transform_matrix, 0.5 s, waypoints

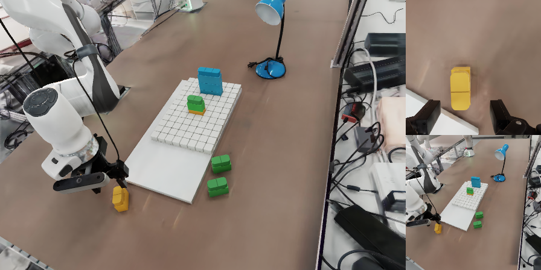R 381 -424 81, -1 -1 -100, -85 -52 2, 63. Camera 857 -626 722, -33 57 -75, 92 37 -12
matrix: 0.519 -0.855 -0.011 0.381 -0.855 -0.519 -0.014 -0.424 0.006 0.016 -1.000 0.081; gripper: 0.063

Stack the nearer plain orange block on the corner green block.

matrix: 0.519 -0.855 -0.002 0.391 -0.855 -0.519 -0.002 -0.431 0.001 0.002 -1.000 0.080; gripper: 0.062
